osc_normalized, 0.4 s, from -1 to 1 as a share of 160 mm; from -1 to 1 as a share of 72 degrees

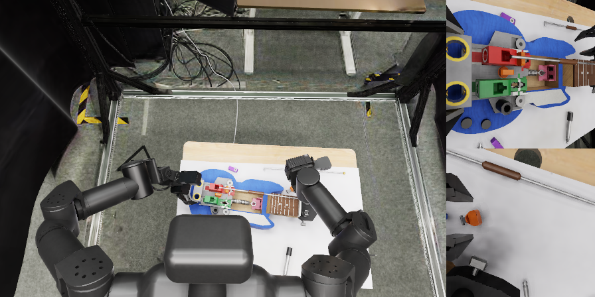R 402 -332 60, -11 -13 -99, -95 -28 14, 43. L 350 70 124, -7 -60 -79, -99 11 0, 88. Camera 59 -16 1364, 36 -1 -93, 3 -100 2

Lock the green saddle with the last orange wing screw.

[-0.008, -0.018, -0.130, -0.004, -0.003, 0.009, 0.30, 0.000, 0.000, 0.000, 0.000, 0.000, 0.000, 0.12]
